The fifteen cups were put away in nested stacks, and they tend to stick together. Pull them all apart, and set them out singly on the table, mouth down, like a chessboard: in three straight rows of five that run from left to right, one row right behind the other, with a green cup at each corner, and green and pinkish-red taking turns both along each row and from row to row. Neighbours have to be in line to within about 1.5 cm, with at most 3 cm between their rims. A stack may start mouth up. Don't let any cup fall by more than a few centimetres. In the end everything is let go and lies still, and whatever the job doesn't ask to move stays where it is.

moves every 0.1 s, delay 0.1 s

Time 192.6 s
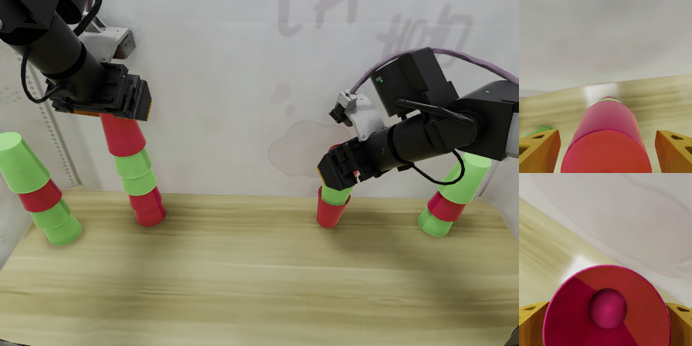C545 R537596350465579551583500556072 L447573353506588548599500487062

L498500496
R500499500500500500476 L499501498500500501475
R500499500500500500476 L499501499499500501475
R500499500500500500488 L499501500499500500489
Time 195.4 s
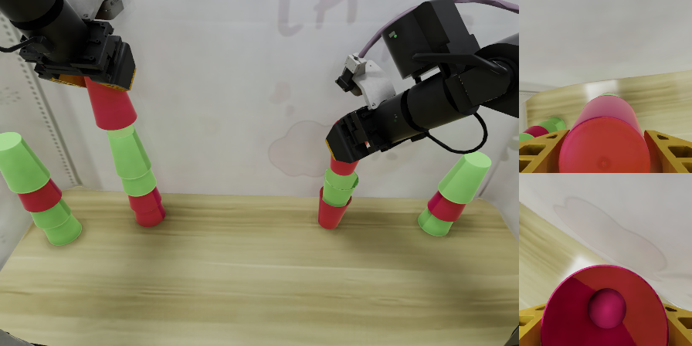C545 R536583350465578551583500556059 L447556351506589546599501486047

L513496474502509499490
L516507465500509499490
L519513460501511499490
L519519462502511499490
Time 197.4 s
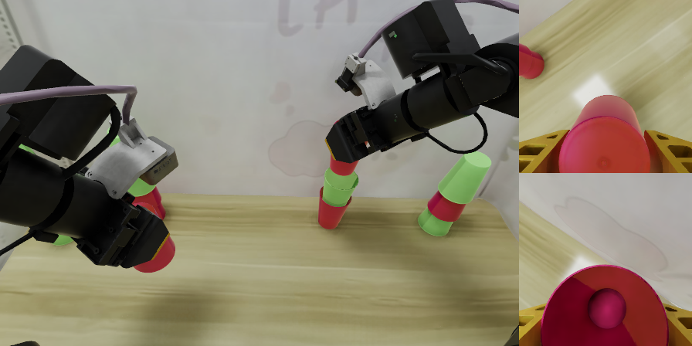C545 R536583350465578551583500556059 L467585307529587539580500440047

L506541474499505501490
L503532481
L500534487499501500490
L500540492499502500490
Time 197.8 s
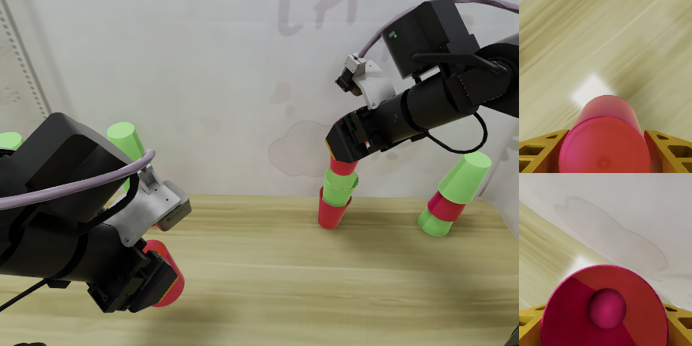C545 R536583350465578551583500556059 L470594300532587537575500434046

L498547491499504501490
L498539491498504502490
L498533492499503501490
L500530495
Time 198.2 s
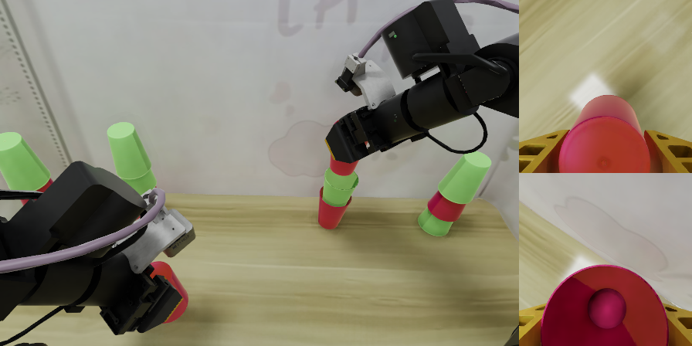C545 R536583350465578551583500556059 L470605299533587537574501432046

L499530495
L498527495
L497523495
L498520495
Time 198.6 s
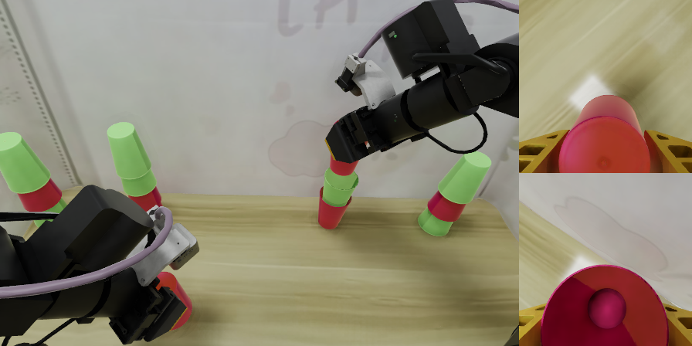C545 R536583350465578551583500556059 L470612299533587536573501432046

L498518495
L498518495
L498518495
L498518496
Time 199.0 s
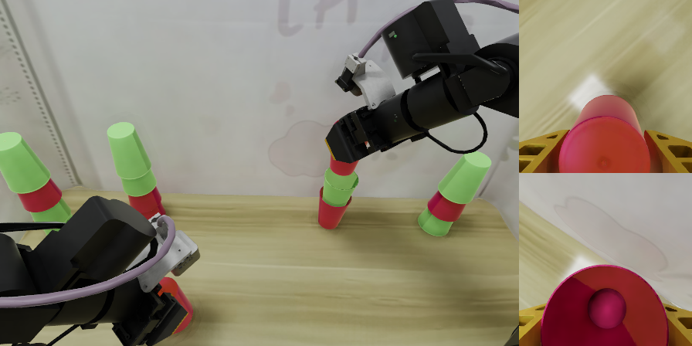C545 R536583350465578551583500556059 L470615299533587536573501432046

L498515496
L498512495
L498510496
L498510496
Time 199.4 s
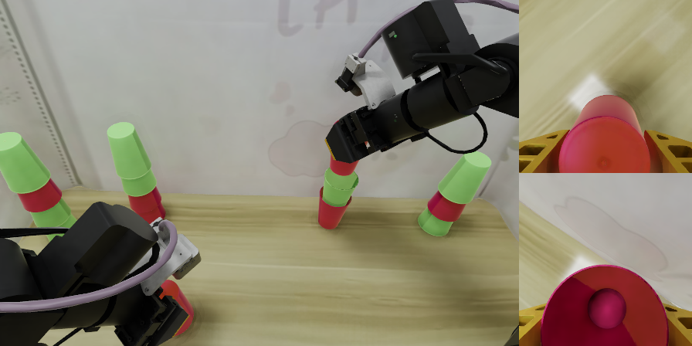C545 R536583350465578551583500556059 L470617299533587537573501432046

L498510496
L497510496
L498507496
L500503498
hold
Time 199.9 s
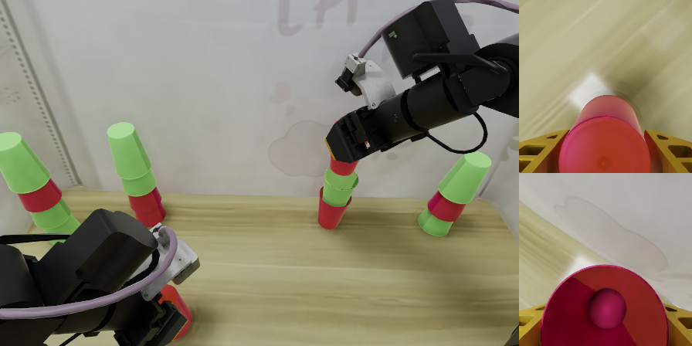C545 R536583350465578551583500556059 L470619298533587536573501431046

hold
hold
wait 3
L500500500500500500514
L500500500500500500513
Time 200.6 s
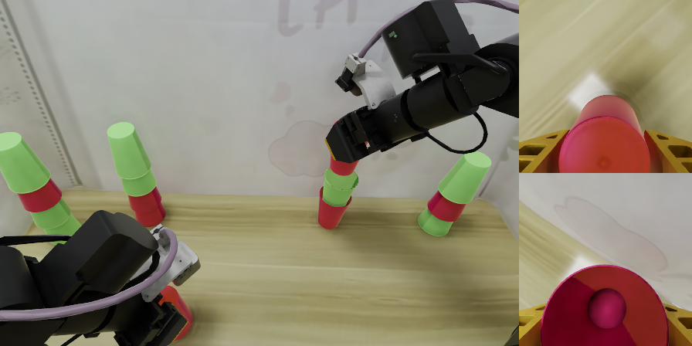C545 R536583350465578551583500556059 L470619298533587536573501431054

L500500500500500500509
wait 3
L502494502501500499500
L504487504502500498500
L505478504502500497500
L505467505503500497500
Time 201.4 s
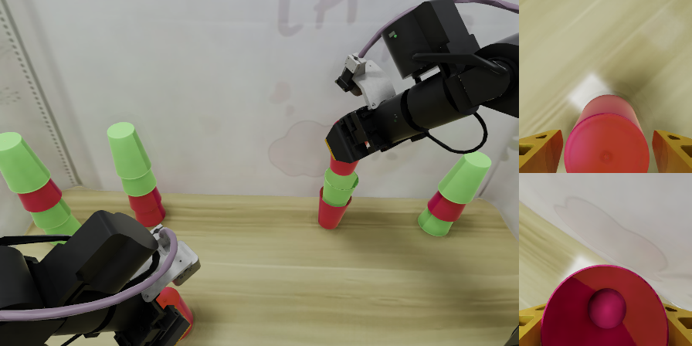C545 R536583350465578551583500556059 L470617298533588535573501431058

L503458507503500497500
L501454509503500497500
L488452519503496497500
L475451528502492497500
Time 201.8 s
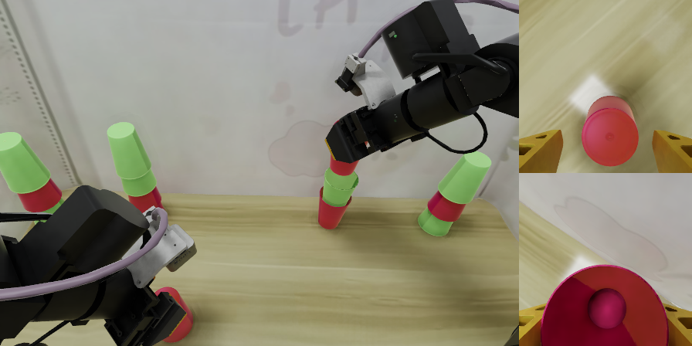C545 R536583350465578551583500556059 L468607300533587538575501434058

L471458531502492498500
L475466528501495498500
L477472525501496499500
L486478517
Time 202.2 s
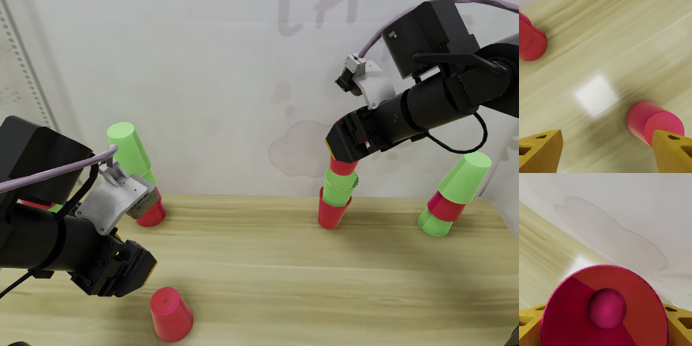C545 R536583350465578551583500556059 L456597309526587542585501447058

L488477521502498498508
L486475526501495498508
L481472533501491499500
L487478524501494499500
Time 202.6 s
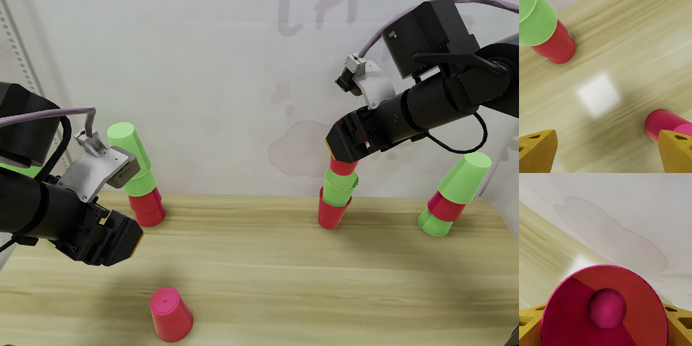C545 R536583350465578551583500556059 L450592318521587543589500455066

L490478526502493499508
L492476531501491499509
L490471539502487499500
L490477530502488499500
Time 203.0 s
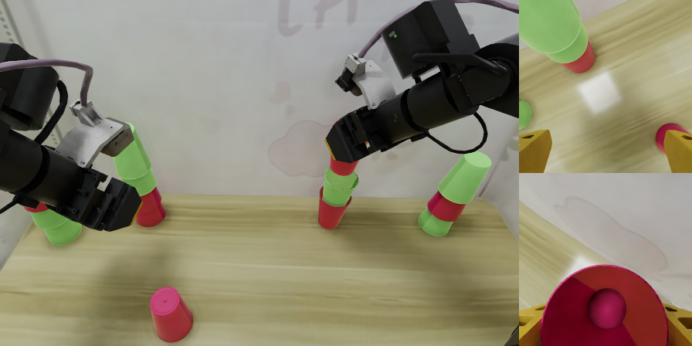C545 R536583350465578551583500556059 L448587327518588543592500461074

L491478531502487500500
L493476536502486500500
L494475542501484500500
L495480532501487500500
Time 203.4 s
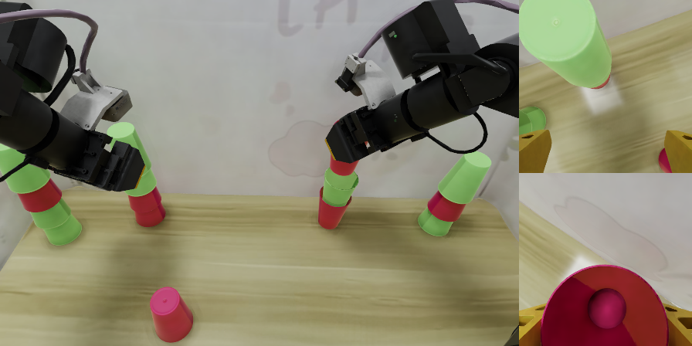C545 R536583350465578551583500556059 L447582337513588545596500471074

L497481527502489500500
L498482524502491500500
L499483523501492500500
L499486520500493500500
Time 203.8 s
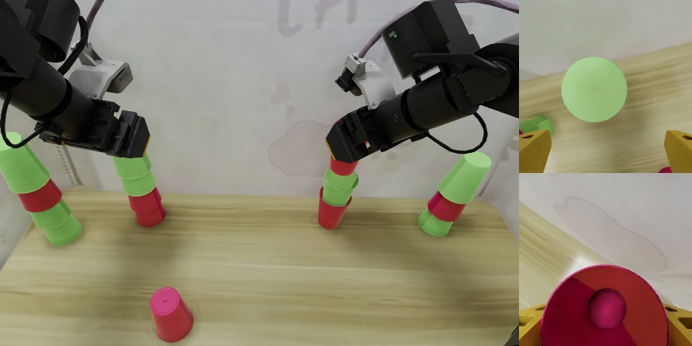C545 R536583350465578551583500556059 L447579344510588547598500479074

L499487517501494500500
L498488514501495500500
L498489512501495500500
L499489512501496500500
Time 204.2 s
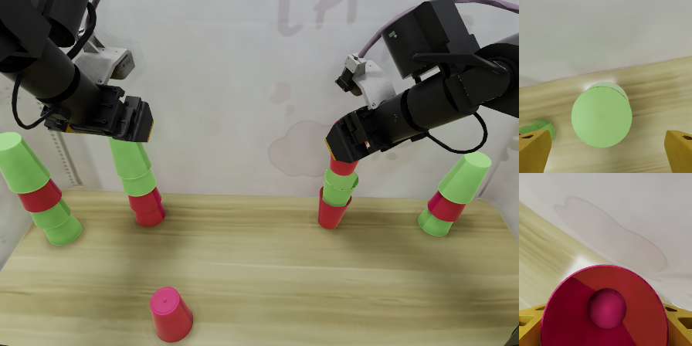C545 R536583350465578551583500556059 L447577348508588547599500483074

L499490512501496500500
L499490512501496500500
L499491509501497500500
L499492507
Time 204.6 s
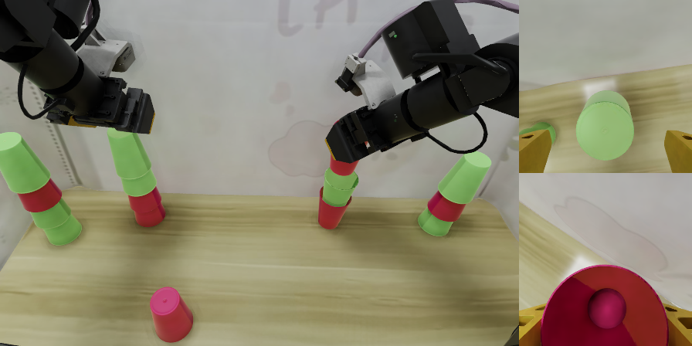C545 R536583350465578551583500556059 L447576351507588547599500486074

L499493505
L499494504
L499494504
L499494504
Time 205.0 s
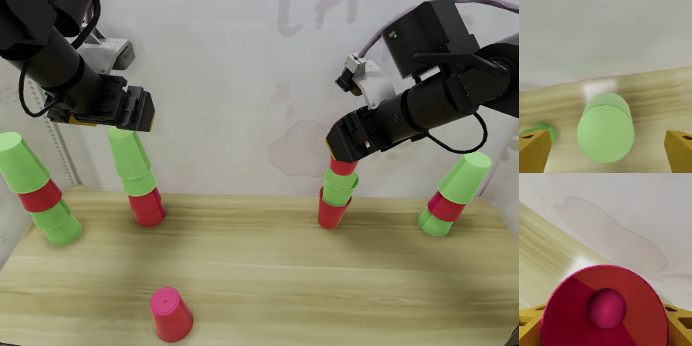C545 R536583350465578551583500556059 L447575351507588547599500486074

L499495504
L500497502
hold
hold
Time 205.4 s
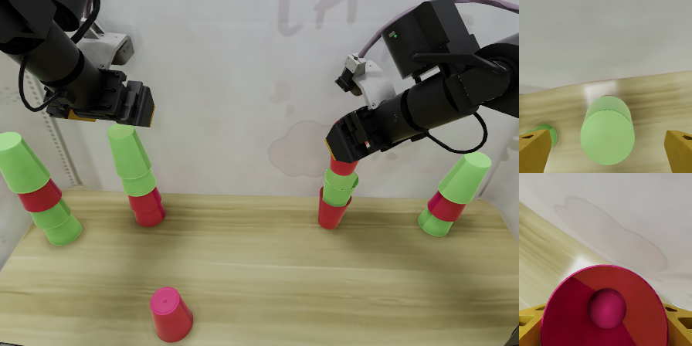C545 R536583350465578551583500556059 L447574352506588548599500487074

hold
L499512499
L499525499
L499536496
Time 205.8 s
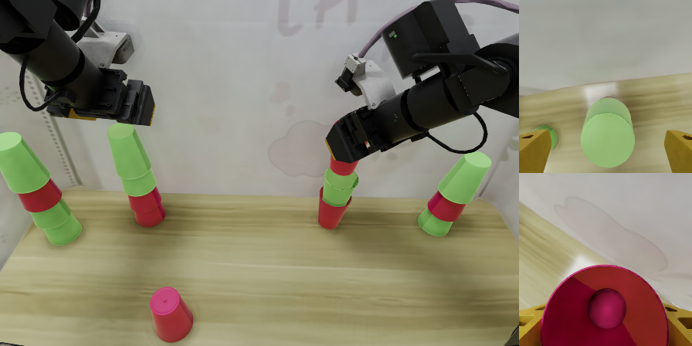C545 R536583350465578551583500556059 L447578354506587549599500487074

L498538492
L498521492
L498509492
L499502493501500500486
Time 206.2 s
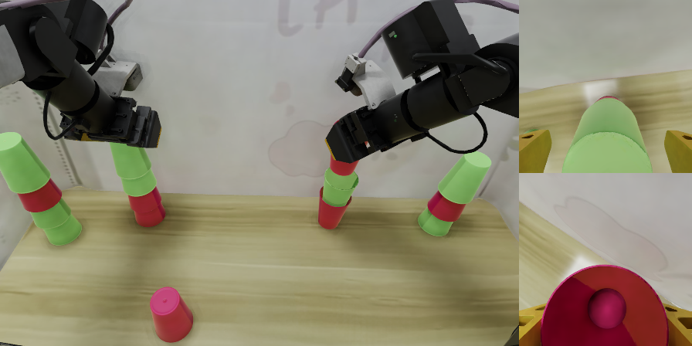C545 R536583350465578551583500556059 L447585353506588547599500487074

L499501494501500500486
L499502494500500500493
L499502494
L499502495
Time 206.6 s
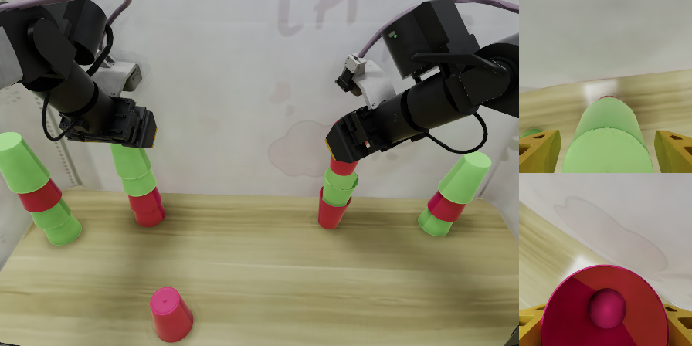C545 R536583350465578551583500556059 L447585352506588547599500487061

L499501497
L499501499500500500476
L500500500500500500476
L500500500500500500489
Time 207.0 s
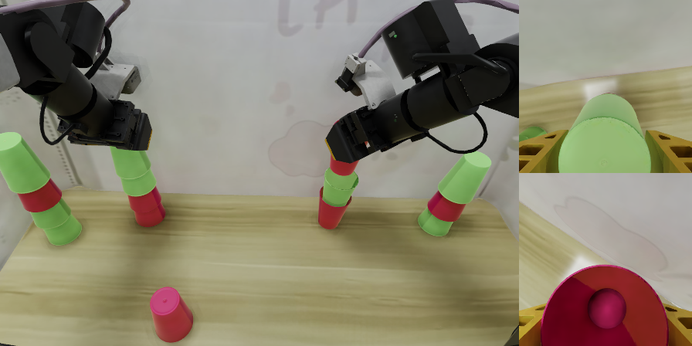C545 R536583350465578551583500556059 L446585351506588547599500487047

L500500500500500500490
L500500500500500500491
L500500500500500500491
L500488503502500500490
L500476506505500500490
L500464506505500500490
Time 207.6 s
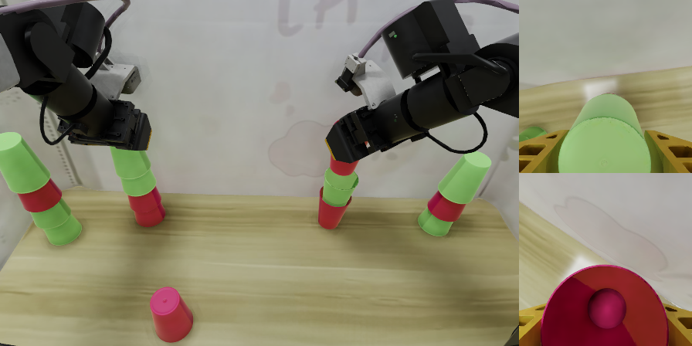C545 R536583350465578551583500556059 L446585351506588546599500487047

L501454507505500499490
L500463504502500500490
L500476502499500500490
L500491503
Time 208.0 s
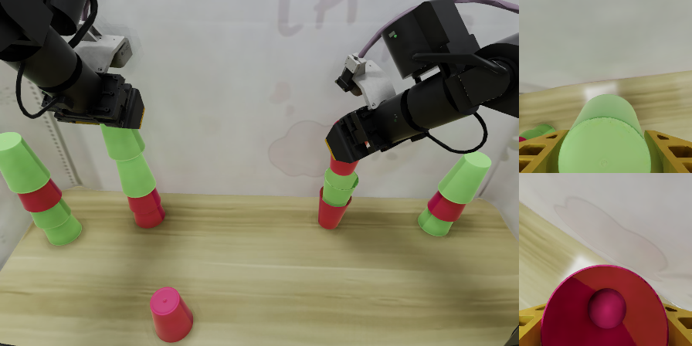C545 R536583350465578551583500556059 L446573350506587549599500487047

L500496506
L500497506
L500497506
L500496506
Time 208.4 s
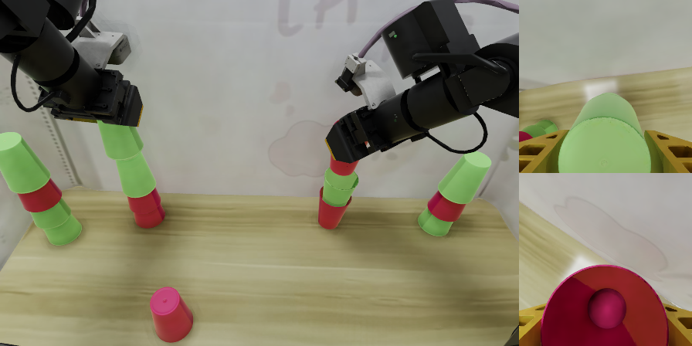C545 R536583350465578551583500556059 L446573350506588548599500487047

L500498505
L500499503
hold
hold
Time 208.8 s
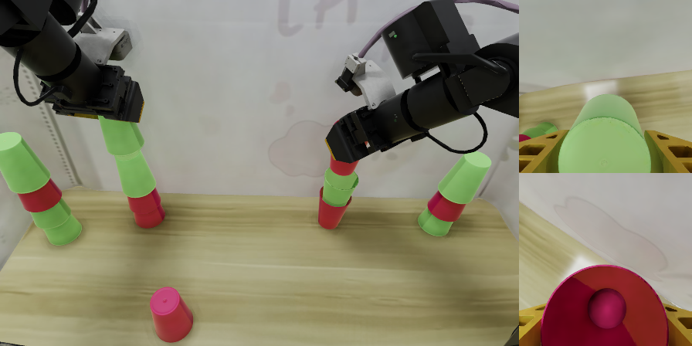C545 R536583350465578551583500556059 L447572352506588548599500487047

hold
hold
L500493492
L501487484
L501491473501501500490
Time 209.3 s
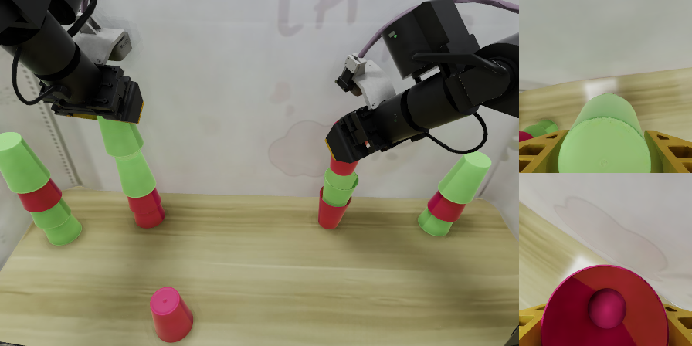C545 R536583350465578551583500556059 L446572350506589545599500487047

L503495464503502500490
L504503455503502500490
L503513452501502500490
L502520454
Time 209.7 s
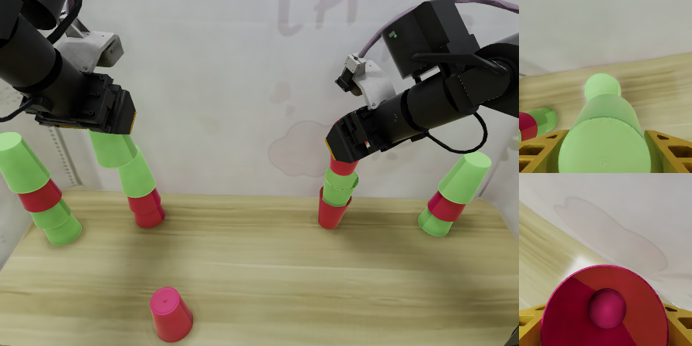C545 R536583350465578551583500556059 L448571336507587548599500484047

L502522455499501500490
L501517468
L501517468499501500490
L501520464
